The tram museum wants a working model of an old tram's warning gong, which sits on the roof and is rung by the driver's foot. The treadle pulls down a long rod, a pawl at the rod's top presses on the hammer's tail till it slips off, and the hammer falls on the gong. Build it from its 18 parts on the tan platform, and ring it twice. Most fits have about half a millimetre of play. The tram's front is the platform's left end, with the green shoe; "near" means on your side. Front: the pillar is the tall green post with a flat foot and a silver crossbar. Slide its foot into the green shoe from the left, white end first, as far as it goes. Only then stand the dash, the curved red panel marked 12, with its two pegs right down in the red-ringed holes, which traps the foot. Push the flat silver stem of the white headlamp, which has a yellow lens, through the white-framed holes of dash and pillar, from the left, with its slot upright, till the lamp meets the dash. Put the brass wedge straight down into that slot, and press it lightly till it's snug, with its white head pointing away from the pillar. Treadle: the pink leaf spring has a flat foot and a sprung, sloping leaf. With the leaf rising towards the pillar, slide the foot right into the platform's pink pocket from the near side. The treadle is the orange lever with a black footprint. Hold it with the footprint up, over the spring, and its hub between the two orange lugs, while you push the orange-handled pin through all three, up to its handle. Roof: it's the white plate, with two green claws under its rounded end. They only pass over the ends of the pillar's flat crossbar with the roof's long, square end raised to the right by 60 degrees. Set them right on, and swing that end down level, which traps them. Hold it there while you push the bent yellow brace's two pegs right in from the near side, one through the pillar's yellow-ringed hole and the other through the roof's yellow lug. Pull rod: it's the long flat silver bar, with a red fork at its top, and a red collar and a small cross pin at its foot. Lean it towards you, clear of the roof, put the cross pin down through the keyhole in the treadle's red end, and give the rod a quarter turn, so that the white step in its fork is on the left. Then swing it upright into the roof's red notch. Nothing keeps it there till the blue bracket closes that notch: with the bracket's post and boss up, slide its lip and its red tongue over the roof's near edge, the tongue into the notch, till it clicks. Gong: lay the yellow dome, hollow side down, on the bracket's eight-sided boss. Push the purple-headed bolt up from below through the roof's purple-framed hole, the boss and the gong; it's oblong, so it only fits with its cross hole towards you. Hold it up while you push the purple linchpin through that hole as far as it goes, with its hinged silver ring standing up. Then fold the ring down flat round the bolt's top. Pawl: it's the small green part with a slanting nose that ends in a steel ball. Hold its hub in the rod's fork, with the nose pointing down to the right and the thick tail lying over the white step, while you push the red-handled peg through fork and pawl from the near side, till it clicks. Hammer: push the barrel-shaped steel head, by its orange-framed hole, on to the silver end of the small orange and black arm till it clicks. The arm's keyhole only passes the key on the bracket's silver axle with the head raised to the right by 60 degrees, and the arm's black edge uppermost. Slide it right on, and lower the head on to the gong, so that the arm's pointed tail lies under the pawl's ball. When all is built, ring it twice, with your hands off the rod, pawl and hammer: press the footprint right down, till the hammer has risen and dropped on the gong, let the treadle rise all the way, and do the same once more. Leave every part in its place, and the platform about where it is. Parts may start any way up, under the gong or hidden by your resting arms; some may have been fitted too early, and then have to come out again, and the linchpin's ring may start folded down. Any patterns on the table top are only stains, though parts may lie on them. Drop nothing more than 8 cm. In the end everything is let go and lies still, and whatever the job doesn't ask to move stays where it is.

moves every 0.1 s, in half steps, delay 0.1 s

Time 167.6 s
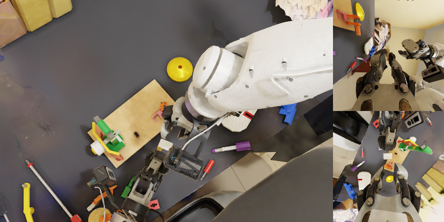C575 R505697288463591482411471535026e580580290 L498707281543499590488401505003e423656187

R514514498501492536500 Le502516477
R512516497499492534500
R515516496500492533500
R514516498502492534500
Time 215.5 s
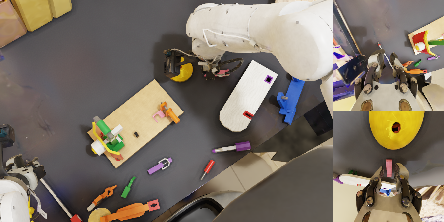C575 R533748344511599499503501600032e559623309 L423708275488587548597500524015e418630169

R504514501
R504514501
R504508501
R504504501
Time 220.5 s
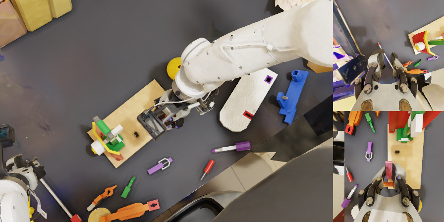C575 R495737300455580461436501576016e568620312 L423708275488587548597500524015e418630169

R497516498
R497512500
R498506499
hold
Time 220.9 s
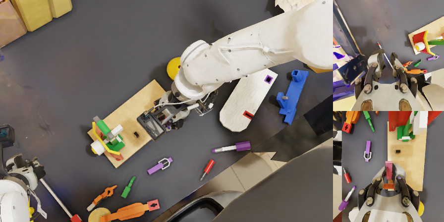C575 R495739299455580461436501576016e567622312 L423708275488587548597500524015e418630169

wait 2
R497506500
R496512502
R496510502
R497504500
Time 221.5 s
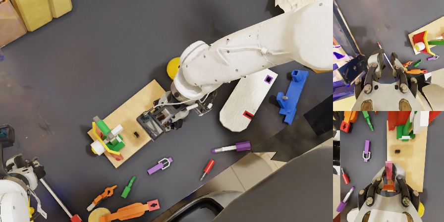C575 R494740300455580461435501576016e566623312 L423708275488587548597500524015e418630169

hold
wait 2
R498502503498500499508
R495506506
R495504506
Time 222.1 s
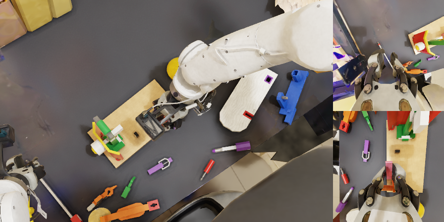C575 R493741301455580461435501576016e565624312 L423708275488587548597500524015e418630169

R494502505
R491500508
R494500508
R495500506
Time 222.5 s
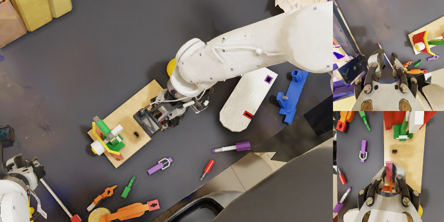C575 R492741302456580461435502576016e565625311 L423708275488587548597500524015e418630169

R494502508
R494502508
R494500508
R493500510
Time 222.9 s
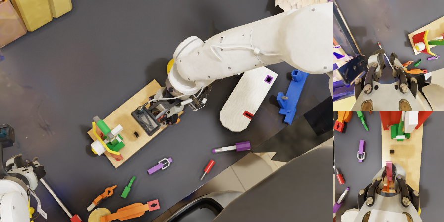C575 R491741303455580461435502576016e564626311 L423708275488587548597500524015e418630169

R494500508
R494502508
R494502508
R495500506
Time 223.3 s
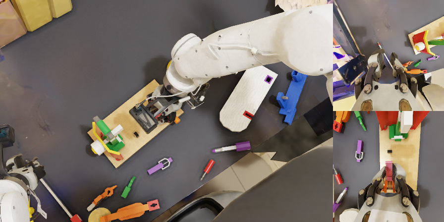C575 R490741305456580460435502576016e563627311 L423708275488587548597500524015e418630169

R498500503
R498500503
R498500503
R498500503
R500500500
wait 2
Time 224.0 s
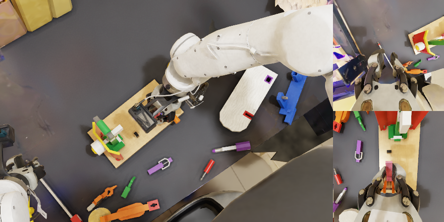C575 R489741305456580460435502576016e563627311 L423708275488587548597500524015e418630169

hold
hold
R500500500500500500515
R500500500500500500515
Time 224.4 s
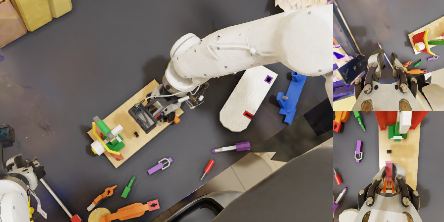C575 R489741305456580461435502576021e563627311 L423708275488587548597500524015e418630169

R500500500500500500510
hold
hold
hold
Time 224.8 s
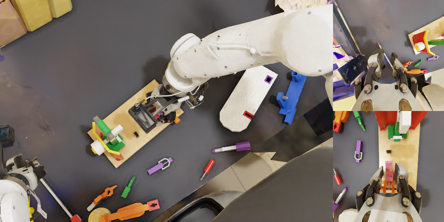C575 R489741305455580461435502576030e564626311 L423708275488587548597500524015e418630169

hold
R511482508
R521464518
R525454526
R526454525
R516472515
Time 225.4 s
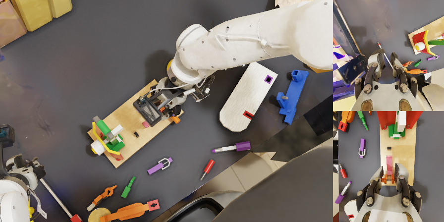C575 R494733308456580460435502576030e567622312 L423708275488587548597500524015e418630169

R505490506
hold
hold
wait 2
R517488478506504492513
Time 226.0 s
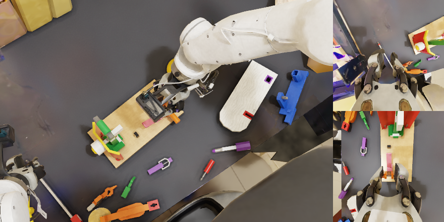C575 R494732309455580461435502576030e569617311 L423708275488587548597500524015e418630169

R532476457514510485513
R529472454512510487508
R517486448511510486500
R508498436510512483500
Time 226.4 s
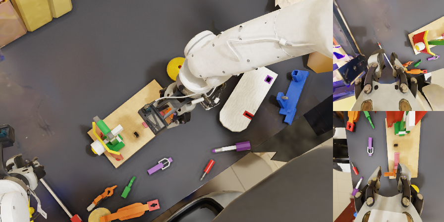C575 R500729301461588472443501582043e569609308 L423708275488587548597500524015e418630169

R504500428508510483500
R497504430508510483500
R493510430509512482500
R489512427508510483500
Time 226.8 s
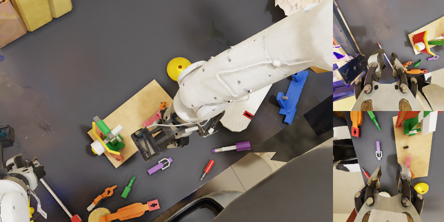C575 R500730287471594481451503587043e561604303 L423708275488587548597500524015e418630169

R489514427508510483500
R487518428508512483500
R486520422508510483500e446522475
R486520422508512483500e448528473
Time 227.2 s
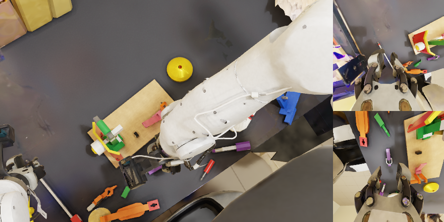C575 R498733274481598490460502592043e551606297 L423708275488587548597500524015e418630169

R483518422505512484500
R485516429504510485500
R489510454504506491500
R492510461503506492500
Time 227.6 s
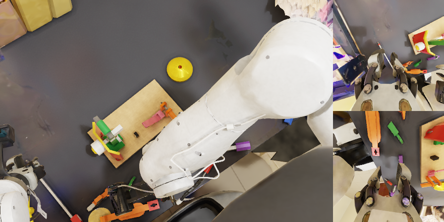C575 R495736261491599494467502594043e542611292 L423708275488587548597500524015e418630169

R491510466504506491500e482534497
R490510463502504491500e486538502
R491508466499506494500
R494506475501506496500
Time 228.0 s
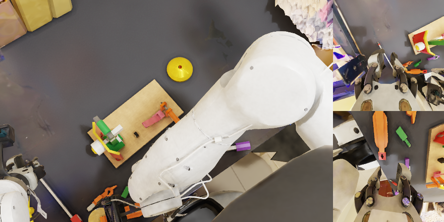C575 R494738256496600497472502596043e538616290 L423708275488587548597500524015e418630169

R496504479
R498504483502502497500e497528508
R498504483502504497500e499532512
R496504479498504496500
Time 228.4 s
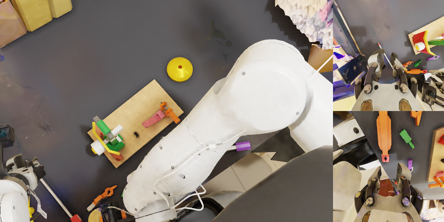C575 R493739252498600499474500596043e536619289 L423708275488587548597500524015e418630169

R495502484500504497500
R496502489
R499502494e502518507
Re504516511
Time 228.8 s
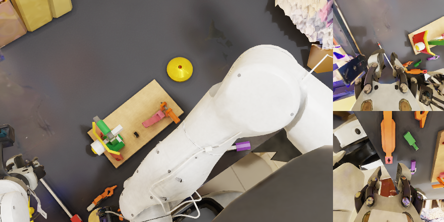C575 R493739251500600500475500597043e536622290 L423708275488587548597500524015e418630169

hold
hold
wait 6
R500506500500500500495
R500510500498500499495
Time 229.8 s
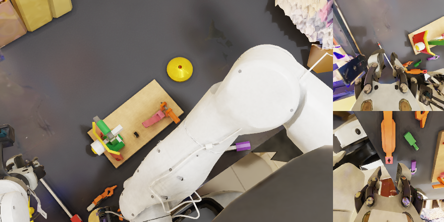C575 R493740250500600499475501597041e536624291 L423708275488587548597500524015e418630169

R500514500
R501510498e503524510
R502512497e506528512
R501514496
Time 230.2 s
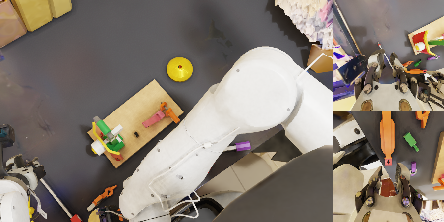C575 R493742251500600499475501597038e536626292 L423708275488587548597500524015e418630169

R501514498
R502510501
R501510498
R500512497e506526509
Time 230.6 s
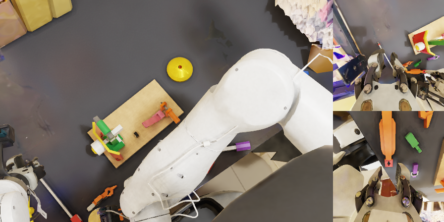C575 R493744251500600498476502597038e537630293 L423708275488587548597500524015e418630169

R501516498e507530510
R502510497
R501510498
R500512500
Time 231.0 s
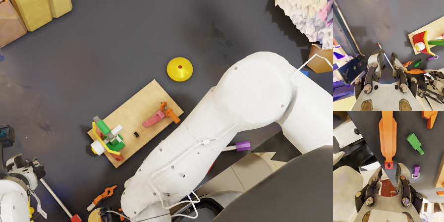C575 R493746251500600498476502597038e537633294 L423708275488587548597500524015e418630169

R501516498
R500510497e505520506
R501510498e507524508
R501512496
